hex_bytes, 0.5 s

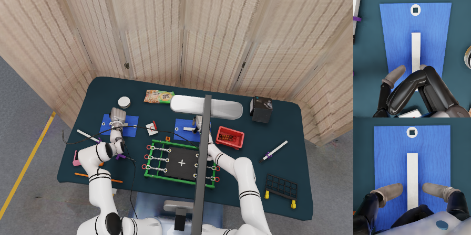R 121 1160 542, -35 94 3, 11 0 99, 28, tips 14 94 119, 4 122 151, -8 77 94, -25 82 78, -43 75 77. L -321 1149 565, -2 100 2, 9 -1 100, 27, tips 19 95 117, 44 119 142, 34 76 79, 51 74 70, 61 80 51. Camera 1205, 2 89 46, 100 -2 0

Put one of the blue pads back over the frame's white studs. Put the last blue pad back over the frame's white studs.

80A8017FD7FC807808AB780080080080080080080080080080080080080080080083786A85C80C8AF7CDA93800800800800800800800800800800800800800800800
